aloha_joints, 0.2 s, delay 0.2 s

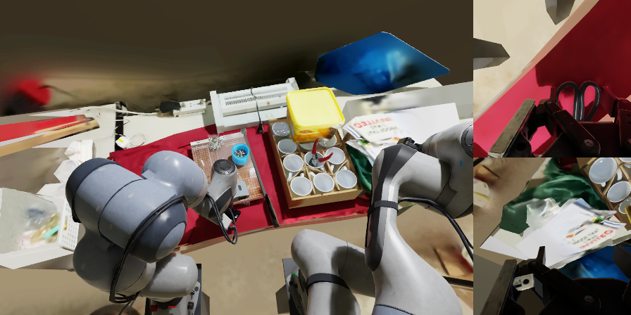R joints -28 -65 -15 -155 -17 122 5, 244 -508 419, 40 -32 -86, 62 79 -1, 88. L joints -6 -1 -31 -166 -4 156 -1, 242 67 18, -13 8 -99, 54 84 0, 62. Camera -123 16 1096, 51 -2 -86, -6 -100 -1
[-0.112, -0.024, -0.539, -2.892, -0.070, 2.725, -0.011, 0.70, -0.483, -1.136, -0.268, -2.713, -0.297, 2.131, 0.089, 1.00]

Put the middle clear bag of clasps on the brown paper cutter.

[-0.157, -0.048, -0.558, -2.914, 0.001, 2.724, 0.176, 0.26, -0.483, -1.136, -0.268, -2.713, -0.297, 2.131, 0.089, 1.00]
